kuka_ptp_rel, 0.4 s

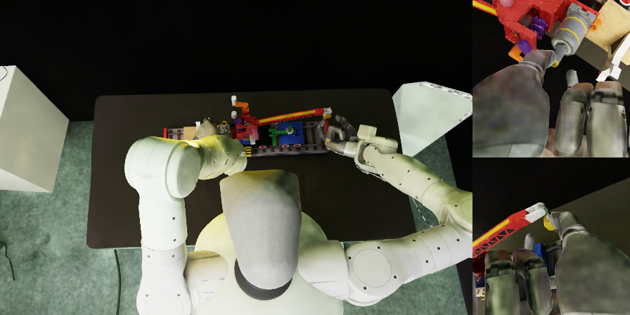R joints 86 -75 -22 99 124 -19 -23, 493 -284 182, 98 12 -18, 16 -96 23, 35, tips -34 -74 201, -29 -115 200, -15 -76 99, 4 -80 92, 22 -87 79. L joints 142 4 -67 112 42 -55 -18, 475 88 209, 39 -32 -86, 49 87 -11, 28, tips -34 86 195, -32 121 194, -12 79 97, 5 80 91, 24 86 80. Camera 3 52 1301, 32 -1 -95, -7 -100 -1

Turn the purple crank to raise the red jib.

R: PTP_REL {A1 1.45, A2 -4.17, A3 0.60, A4 5.79, A5 0.08, A6 -0.83, A7 2.89}
R: GRIP(37.9)
L: PTP_REL {A1 2.21, A2 0.72, A3 -1.08, A4 0.93, A5 -2.54, A6 2.91, A7 0.20}
L: GRIP(30.2)
